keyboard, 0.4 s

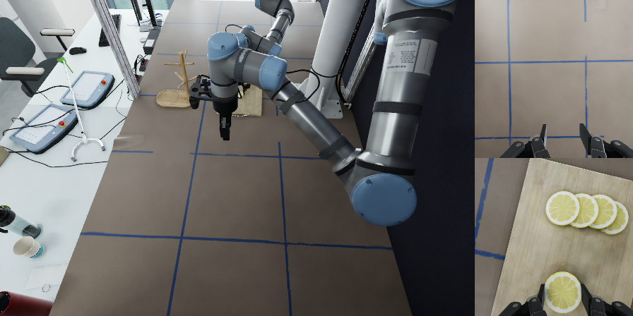R 4 955 1108, 0 100 0, 99 0 17, 58. L -36 655 572, 0 100 0, 5 0 100, 56. Camera 999, 0 82 58, 100 0 0

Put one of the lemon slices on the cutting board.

R> d3 s11 e6 x40
